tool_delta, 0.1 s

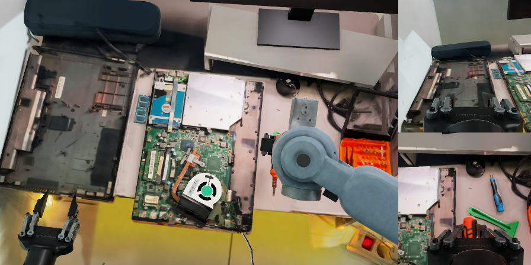R 161 983 316, 2 93 37, 99 4 -14, 25. L -258 935 199, 6 44 89, 99 10 -11, 49. Camera 1063, 0 94 33, 100 0 0

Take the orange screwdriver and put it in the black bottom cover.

R513464501504505505475 L508515517499504506499
